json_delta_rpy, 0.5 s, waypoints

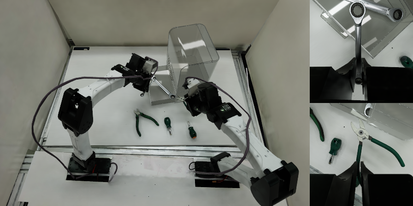R 255 -163 169, 58 41 -71, 58 -81 0, 6. L 383 46 121, 40 -40 -83, -53 -84 16, 9. Camera -130 -24 913, 47 2 -88, 3 -100 -1

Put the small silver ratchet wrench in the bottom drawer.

{"right": {"position": {"x": 0.1, "y": -0.1, "z": -0.2}, "grip": 0.00}, "left": {"position": {"x": 93.1, "y": -70.1, "z": -21.6}, "rotation": {"roll": -1.1, "pitch": 4.0, "yaw": 26.5}, "grip": 0.00}}
